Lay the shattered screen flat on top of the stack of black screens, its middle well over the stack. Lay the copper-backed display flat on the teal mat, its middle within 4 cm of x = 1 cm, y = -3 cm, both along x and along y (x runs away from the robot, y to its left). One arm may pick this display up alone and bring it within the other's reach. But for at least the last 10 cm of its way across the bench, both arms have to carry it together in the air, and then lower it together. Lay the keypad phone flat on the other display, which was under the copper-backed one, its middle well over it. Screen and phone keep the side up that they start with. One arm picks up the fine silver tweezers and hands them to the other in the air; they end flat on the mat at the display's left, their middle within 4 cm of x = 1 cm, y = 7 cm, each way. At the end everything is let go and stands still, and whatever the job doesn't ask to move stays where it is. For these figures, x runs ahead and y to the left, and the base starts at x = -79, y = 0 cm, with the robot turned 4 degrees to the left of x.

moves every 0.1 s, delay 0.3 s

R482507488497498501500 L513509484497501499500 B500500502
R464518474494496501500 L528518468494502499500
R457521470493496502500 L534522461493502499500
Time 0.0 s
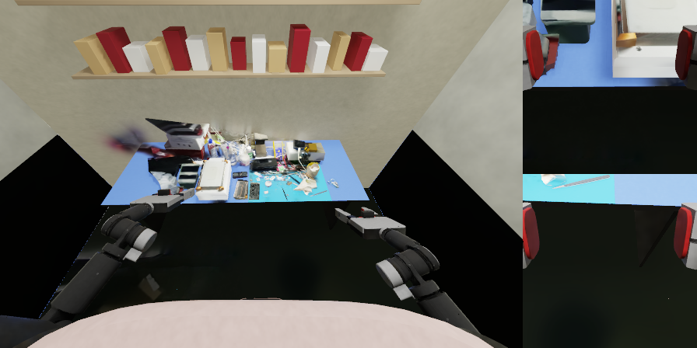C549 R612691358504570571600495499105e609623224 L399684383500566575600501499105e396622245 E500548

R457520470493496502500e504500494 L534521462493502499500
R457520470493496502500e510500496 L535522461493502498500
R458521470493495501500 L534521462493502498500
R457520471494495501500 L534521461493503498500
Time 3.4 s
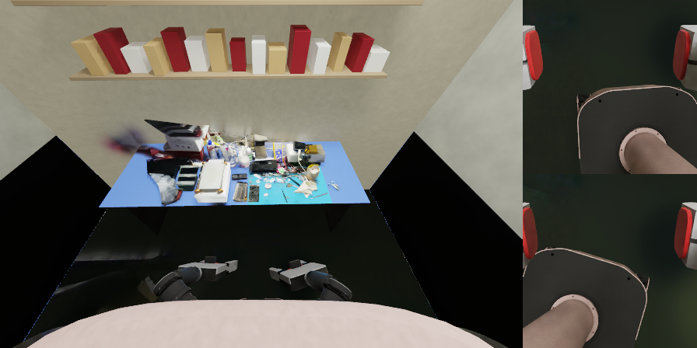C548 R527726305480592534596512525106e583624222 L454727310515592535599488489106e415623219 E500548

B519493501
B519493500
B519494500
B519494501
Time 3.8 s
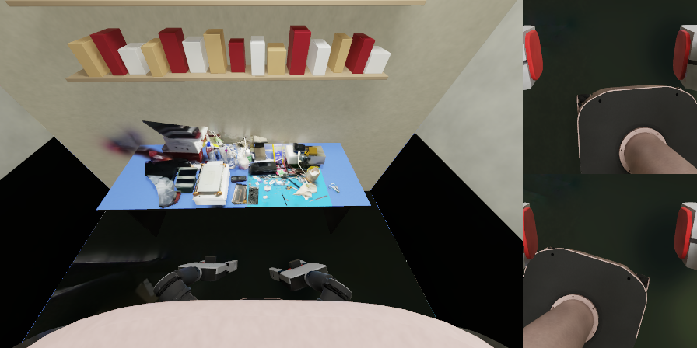C548 R526726308479592534596512526106e583624225 L453727313515592535599488490106e415623222 E500548

B519494501
B519494500
B519494500
B519494501
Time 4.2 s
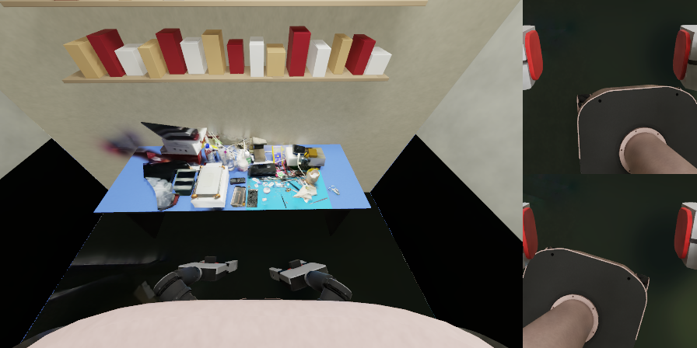C548 R528727308479592533595512528106e586625226 L455728311514592536599488491106e418623219 E500548

B519493501
B519493500
B518493500
B519494501
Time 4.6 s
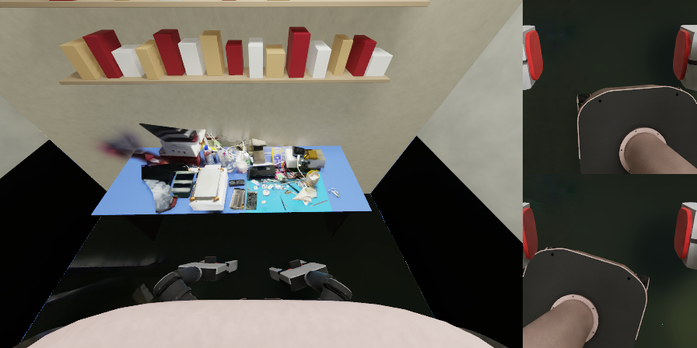C549 R532727303479592533596512527106e590625220 L459728307514592536599488491106e422624215 E500548

B519494501
B519494501
B519494501
B519494500
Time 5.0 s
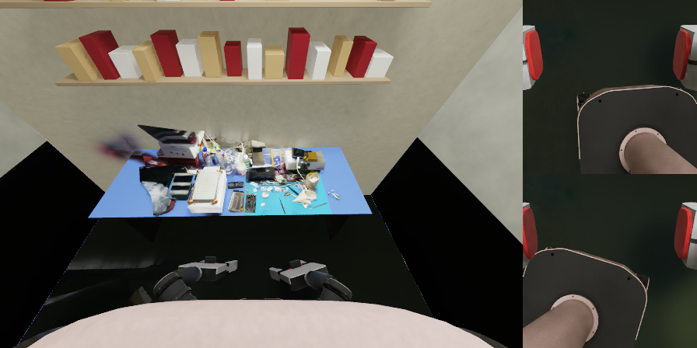C549 R528731305480592534596512525106e584629221 L455732310515592535599488489106e416628218 E500548

B519494500
B519494500
B519493501
B519493501
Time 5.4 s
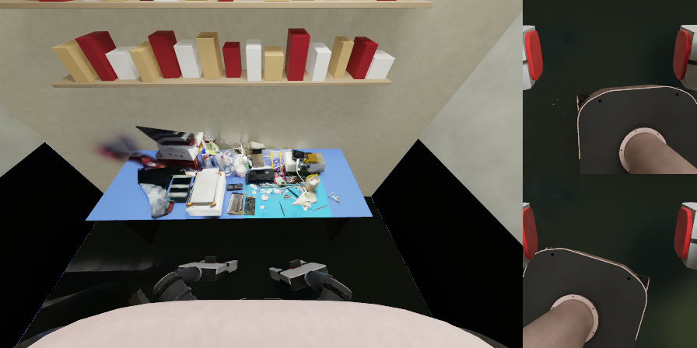C548 R528726307479592534596512526106e585624224 L455727311514592535599488490106e416623220 E500548

B519493501
B519494500
B519494500
B518494501
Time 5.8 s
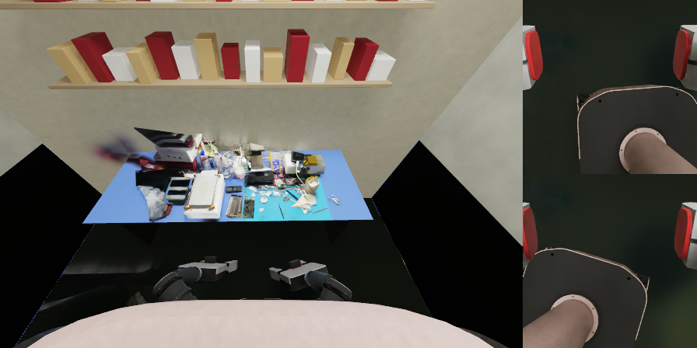C547 R527723305480592534596512525106e583621222 L454724311515592535599488489106e414620220 E500548

B518494501
B518494500
B519494500
B519493501
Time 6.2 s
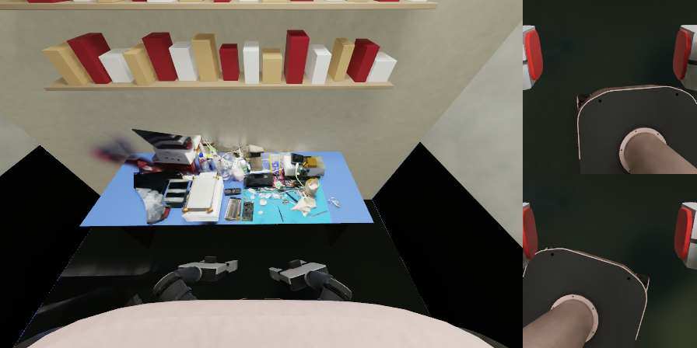C549 R528723307479592534596512526106e585621224 L456724311514592535599488490106e417620220 E500548

B519493501
B519493501
B519494500
B519494500
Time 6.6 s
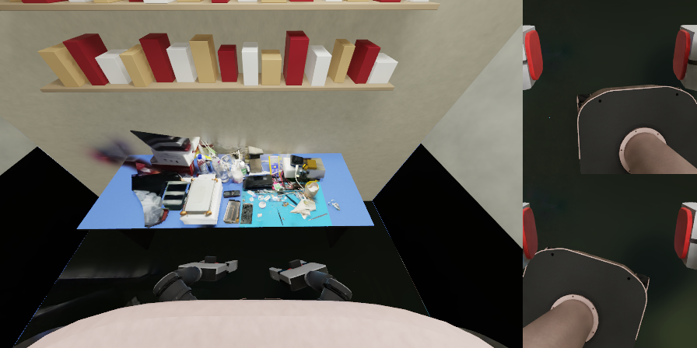C548 R527724307479592534596512526106e583622224 L454725312515592535599488490106e415621221 E500548

B519494501
B519494501
B519494501
B519494500
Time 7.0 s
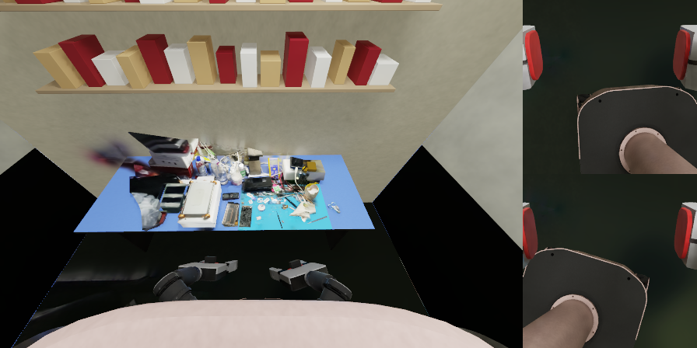C549 R528726302479592534596512527106e586624219 L456727306514592535599488491106e418623214 E500548

B519493500
B519493501
B519493501
B519494501
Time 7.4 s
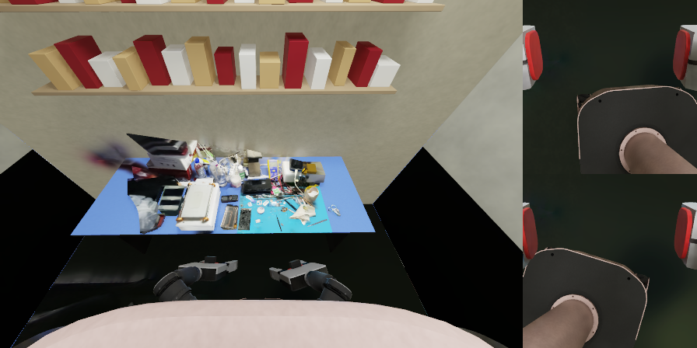C548 R527732308479592534596512526106e584630225 L454733312514592535599488490106e415629221 E500548

B519494500
B519494500
B519494501
B519494501
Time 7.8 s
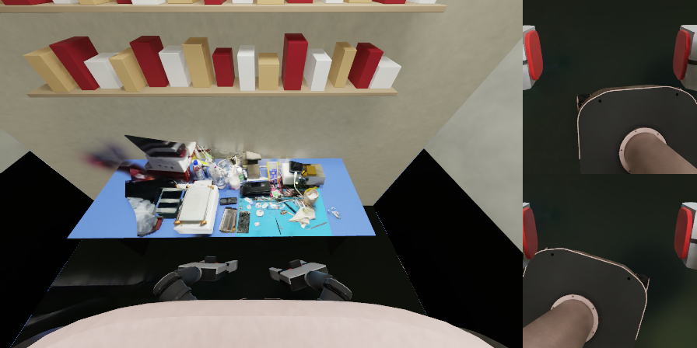C549 R528727306479592534596512526106e585625223 L455728310515592535599488490106e416624219 E500548

B519494501
B519493500
B519493500
B519493501
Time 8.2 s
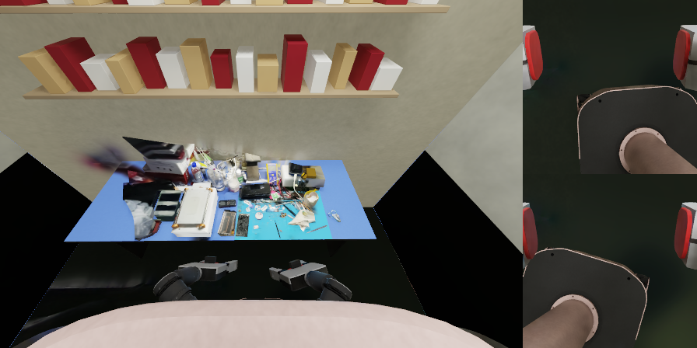C549 R527724302479592534596512526106e584622219 L454725307515592535599488489106e415621216 E500548

B519494501
B519494500
B518494500
B518494501
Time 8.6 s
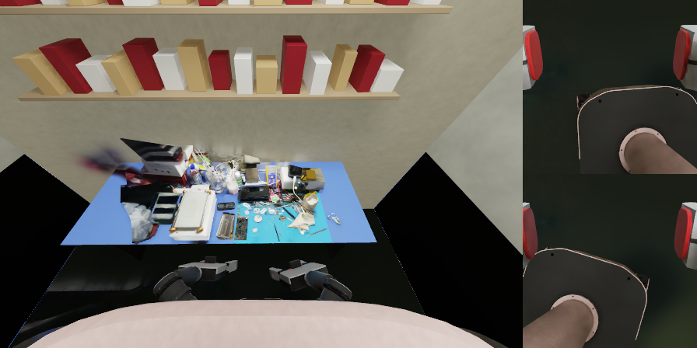C548 R529724306480592534596512526106e585622222 L456725311515592535599488489106e417621219 E500548

B518494500
B519494500
B519494501
B519493501
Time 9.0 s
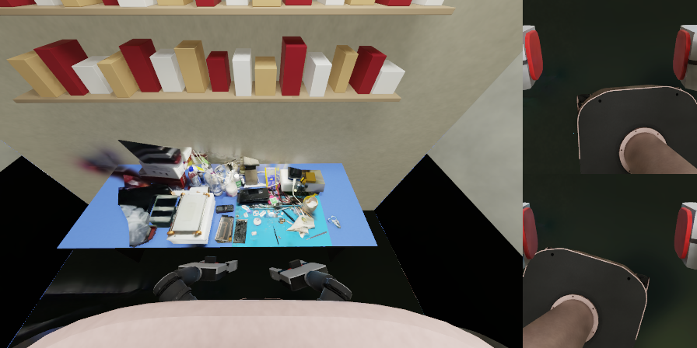C549 R530729305479592534596512527106e587627223 L457730309514592535599488490106e419626217 E500548

B519493501
B519493500
B519494500
B519494501
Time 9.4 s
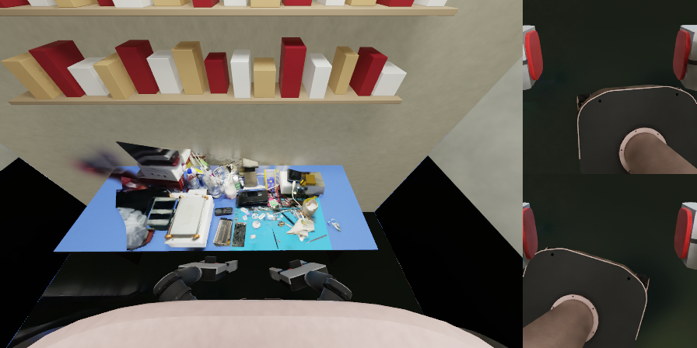C549 R527725307479592534596512526106e584623224 L454726312515592535599488489106e415622220 E500548

B519494501
B519494501
B519494500
B519494500
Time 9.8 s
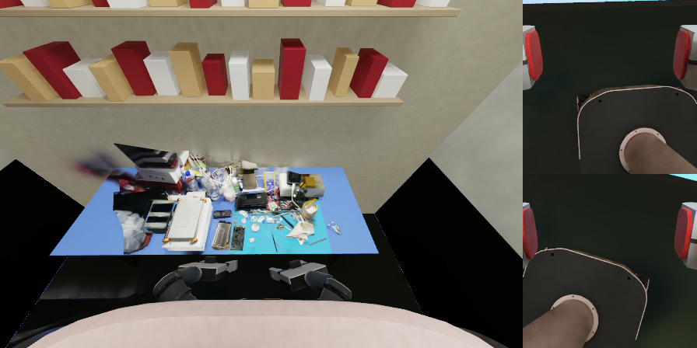C548 R531729305479592534596512527106e588627223 L458730310514592535599488490106e420626218 E500548

B519493501
B519493501
B519493500
B519494500
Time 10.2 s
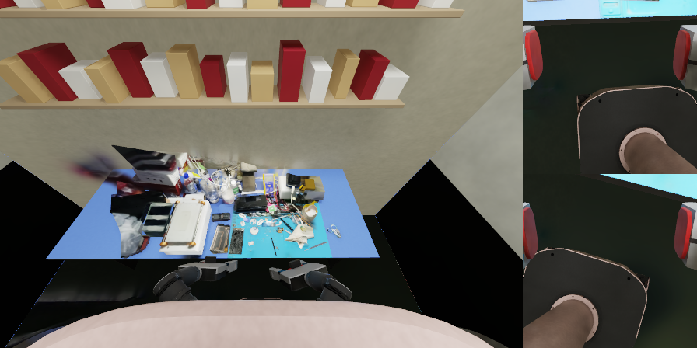C549 R528726306479592534596512526106e585624223 L455727310515592535599488490106e416623219 E500548

B519494501
B519494501
B519494501
B519494500
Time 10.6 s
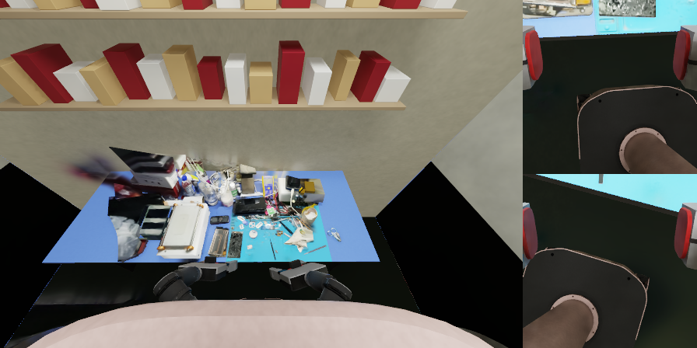C548 R526728306480592534596512525106e582626223 L453729312515592535599488488106e413625221 E500548

B519494500
B519493501
B519493501
B519493500
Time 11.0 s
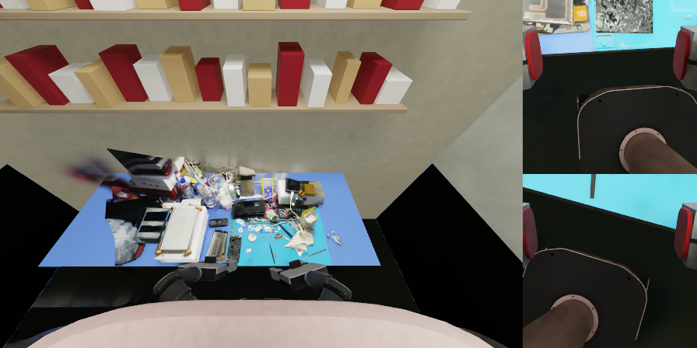C548 R525727307479592534596512526106e582625224 L452728312515592535599488490106e414624220 E500548

B519494500
B518494501
B518494501
B518494500
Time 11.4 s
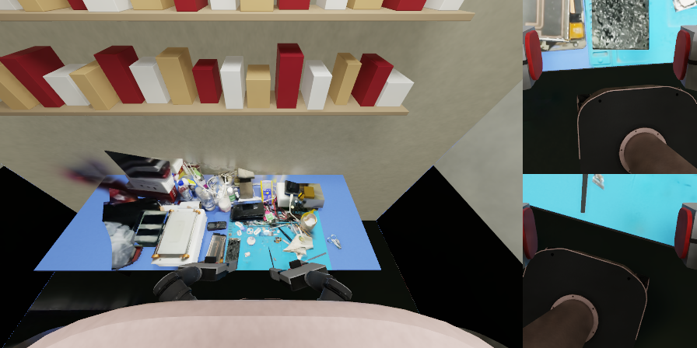C549 R531730301479592534596512526106e588628218 L458730306514592535599488490106e420626214 E500548

B519494500
B519494501
B519493501
B519493501
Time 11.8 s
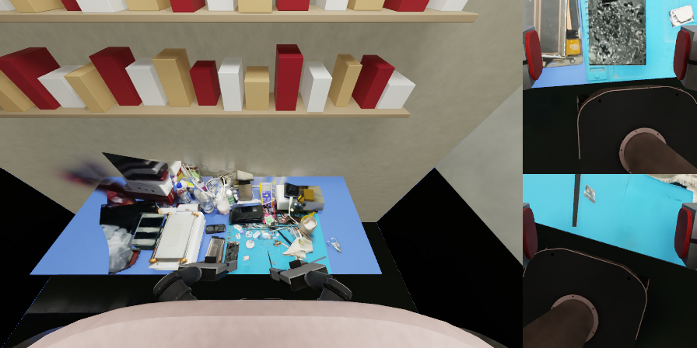C549 R527728304479592533596512527106e584626221 L454729308514592536599488491106e416625216 E500548

B519493500
B519494500
B519494500
B519494501
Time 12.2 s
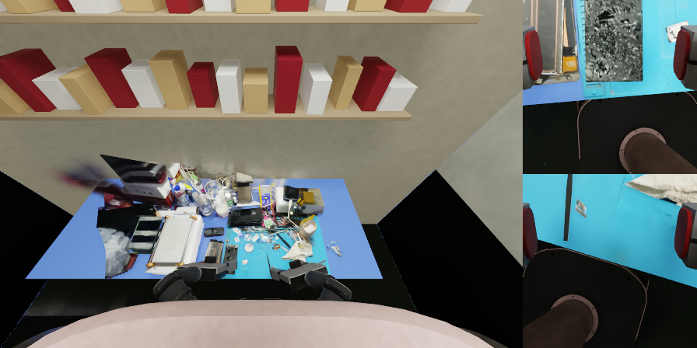C548 R522724308479592534596512526106e579622225 L449725313515592535599488490106e411621222 E500548

B519494501
B519494501
B519494500
B519493500
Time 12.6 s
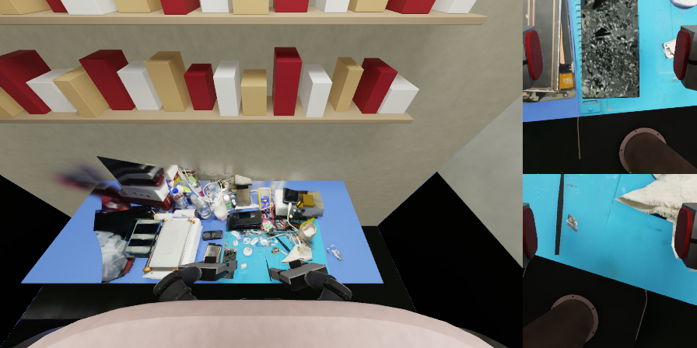C548 R526727306479592534596512527106e583625223 L453728311514592535599488490106e415623219 E500548

B519493500
B519493501
B519494501
B519494501
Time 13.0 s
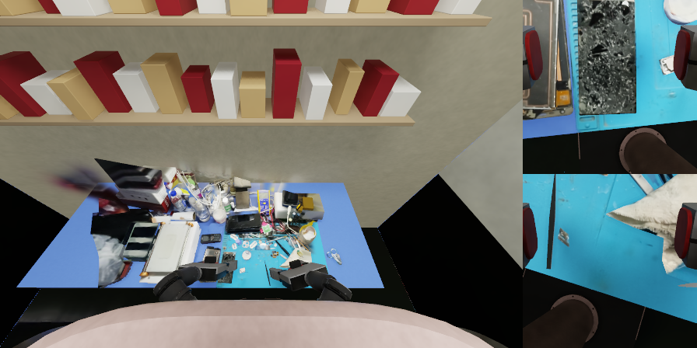C549 R529727306479592533595512527106e587625224 L456728310514592536599488491106e419624218 E500548

B519494500
B514495500
B509496500
B505498500
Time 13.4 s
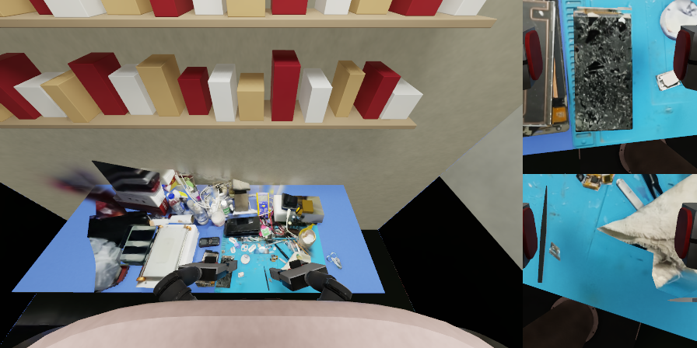C549 R528731306479592534596512527106e585629223 L455732311514592535599488490106e416627219 E500548

hold
hold
hold
hold
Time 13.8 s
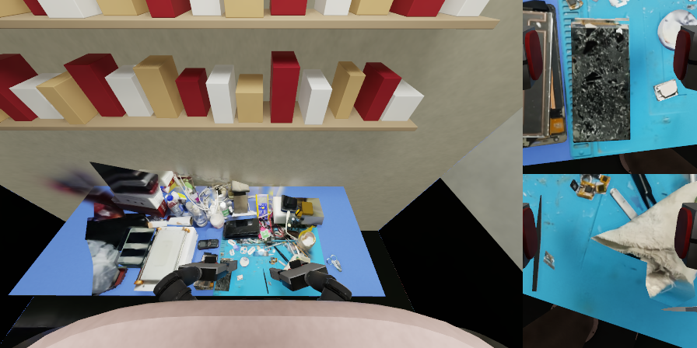C548 R532727309480592534596512525106e588625225 L459728314515592535599488489106e420624224 E500548

L506508522501501500464
L512517545501502501464
L513517556501502501471
L514517556500502500463e499494569
L509521534e494494549
L501523513501502501489
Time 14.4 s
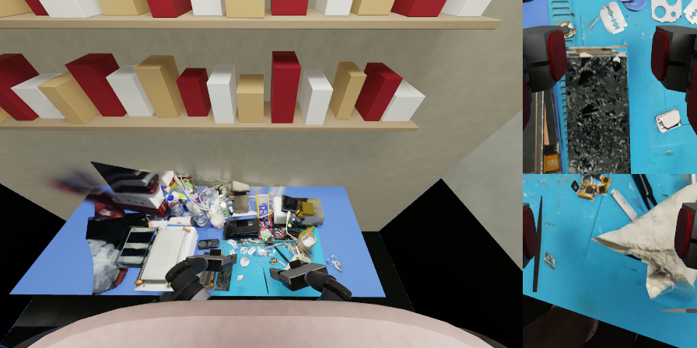C548 R532727309480592534596512525106e588625225 L463734328515592536598490486020e421624237 E500548

L499517495500501501495
L498507490500500500509
L499503490
L498503488
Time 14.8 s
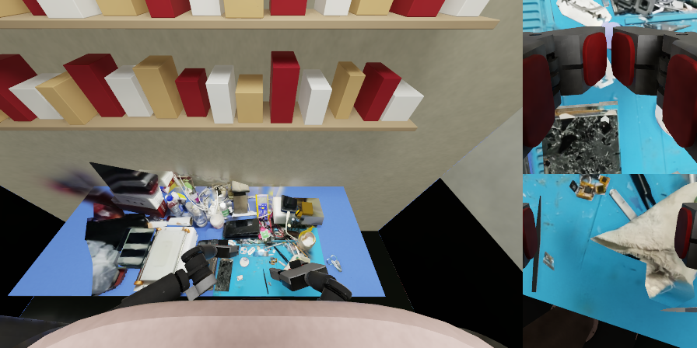C548 R532727309480592534596512525106e588625225 L466742336515592535598489485025e421623251 E500548

L499501493e493502498
L500500498e493501502
hold
hold
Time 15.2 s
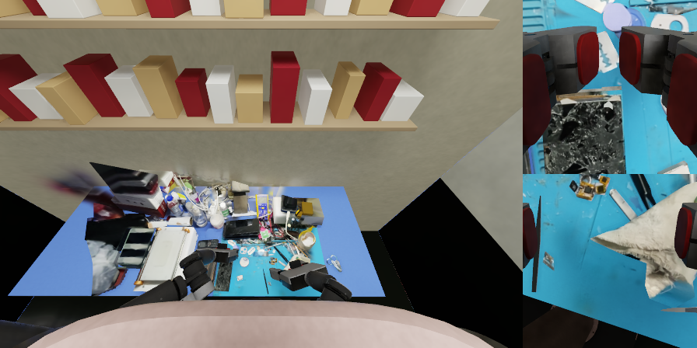C548 R532727309480592534596512525106e588625225 L466743332516592536598489485023e420624248 E500548

hold
hold
hold
hold
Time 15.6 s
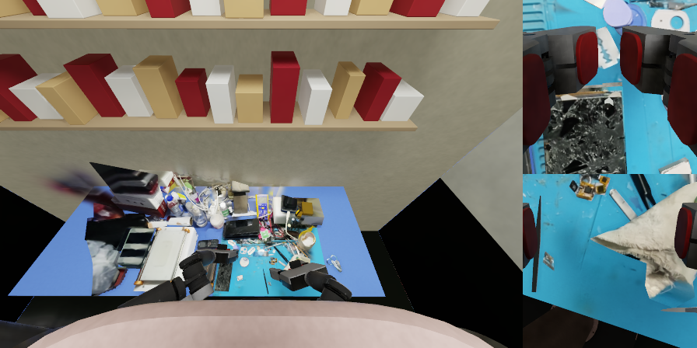C548 R532727309480592534596512525106e588625225 L466743332516592536598489485024e418624249 E500548

hold
hold
hold
hold
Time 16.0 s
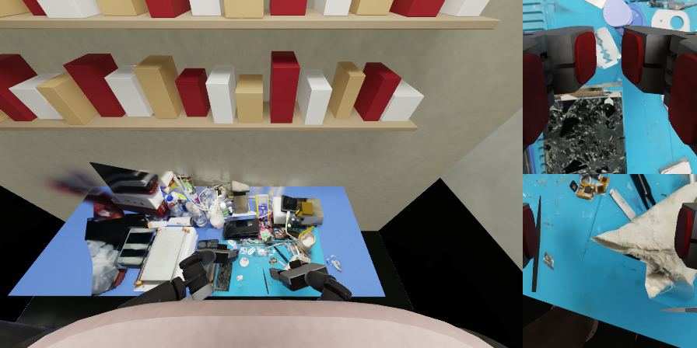C548 R532727309480592534596512525106e588625225 L466743332516592536598489485023e418624249 E500548

hold
hold
hold
hold
